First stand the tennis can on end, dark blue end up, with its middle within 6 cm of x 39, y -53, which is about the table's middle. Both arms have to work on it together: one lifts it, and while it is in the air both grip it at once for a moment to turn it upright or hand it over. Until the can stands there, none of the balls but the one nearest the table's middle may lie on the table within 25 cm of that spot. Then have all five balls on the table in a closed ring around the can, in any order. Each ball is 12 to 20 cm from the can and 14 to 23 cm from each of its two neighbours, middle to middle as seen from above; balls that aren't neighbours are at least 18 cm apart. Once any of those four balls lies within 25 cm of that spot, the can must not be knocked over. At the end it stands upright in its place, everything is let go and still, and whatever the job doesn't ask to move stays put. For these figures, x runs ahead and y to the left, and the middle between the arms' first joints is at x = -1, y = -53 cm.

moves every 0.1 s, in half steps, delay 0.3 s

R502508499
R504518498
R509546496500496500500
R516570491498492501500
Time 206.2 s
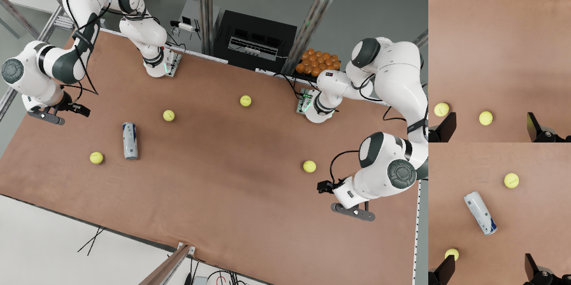C572 R359738356499600508404497529089e401684461 L612733272495600494404497527089e654684387

R521588488496488500500
R526596490496484500500
R528596494496482500500
R529592496494482501500
R528588498494482501500
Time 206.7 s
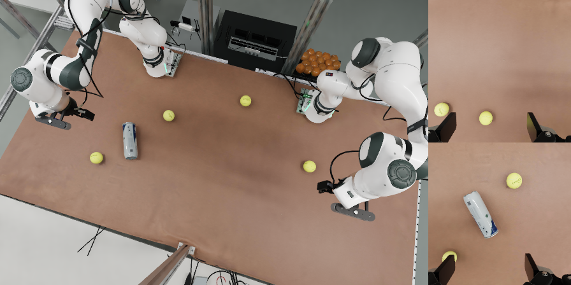C572 R360750354499600508403497526089e401684461 L612733272495600494404497527089e654684387

R529586500494482501500
R529584502493480499500
R529584500493480499500
R528586498493480499500
R530586498493482499500
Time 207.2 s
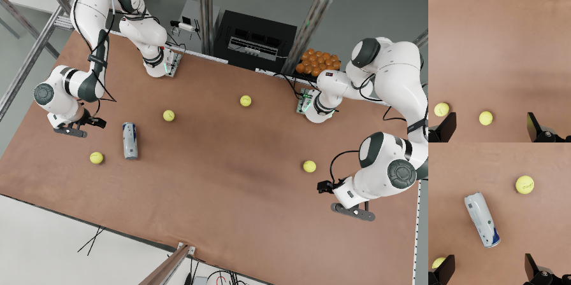C572 R364769352499600507401498516089e402684461 L612733272495600494404497527089e654684387

R529588496495482498500
R529590491495482498500
R527592488495482498500
R527594486495482498500
R527594486495482498500
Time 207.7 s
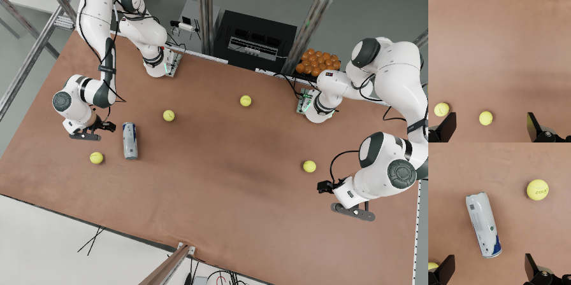C572 R368786352498600505400498505089e402685459 L612733272495600494404497527089e654684387

R527594486494482496500
R525592487494482496500
R525592487494482496500
R521564488495486498500
R521558488497488497500
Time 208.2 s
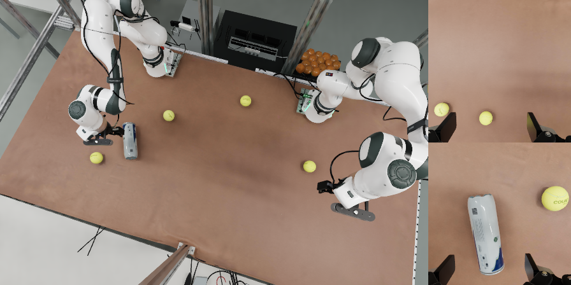C572 R371804350499600503400499494089e401687454 L612733272495600494404497527089e654684387

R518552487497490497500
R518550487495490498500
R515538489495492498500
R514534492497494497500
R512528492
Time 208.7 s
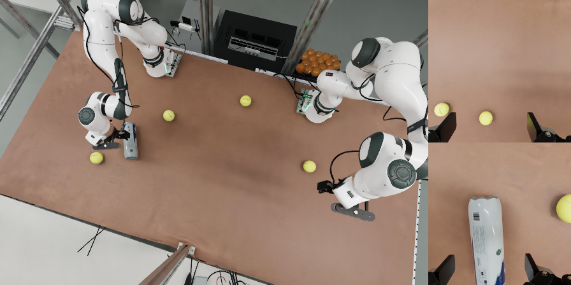C572 R374816349499600502401500487089e399689449 L612733272495600494404497527089e654684387

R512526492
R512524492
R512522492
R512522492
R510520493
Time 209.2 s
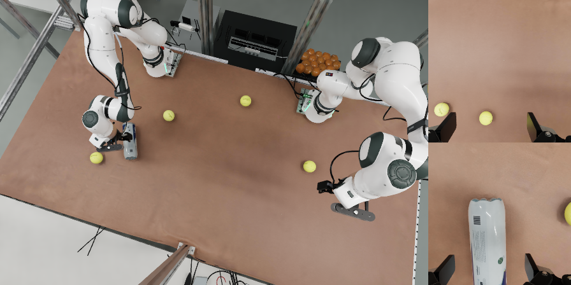C572 R375822349500600502401500485089e398691445 L612733272495600494404497527089e654684387

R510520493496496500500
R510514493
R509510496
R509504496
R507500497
